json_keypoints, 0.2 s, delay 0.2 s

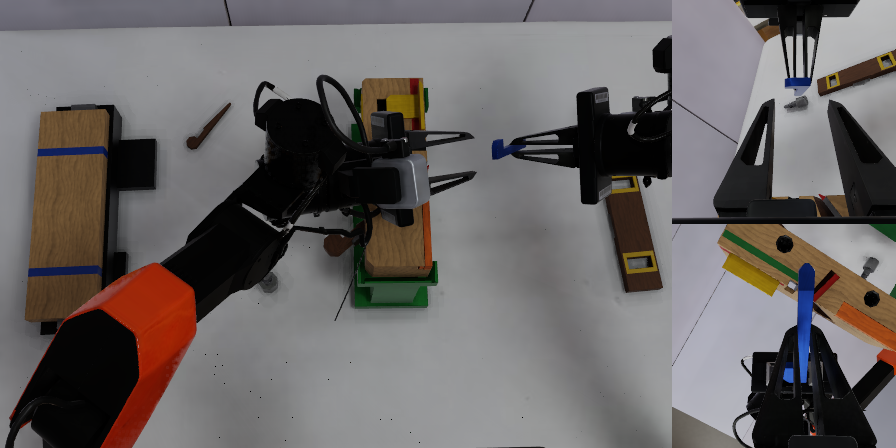R 382 -137 195, 23 81 -55, -86 -10 -50, 8. L 361 -72 225, 22 -96 -18, -86 -10 -50, 33. Camera 75 57 913, 30 0 -95, -2 -100 0
{"right": {"points": [354.7, -233.9, 261.0, 393.8, -135.9, 202.1, 370.1, -138.6, 188.4]}, "left": {"points": [335.1, 43.6, 246.3, 338.0, -74.2, 211.6, 383.8, -68.9, 237.9]}}

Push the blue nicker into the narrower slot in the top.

{"right": {"points": [354.6, -232.8, 258.4, 389.4, -134.6, 198.1, 372.2, -136.6, 188.2]}, "left": {"points": [335.0, 43.8, 246.5, 337.5, -74.1, 211.6, 384.1, -68.7, 238.4]}}
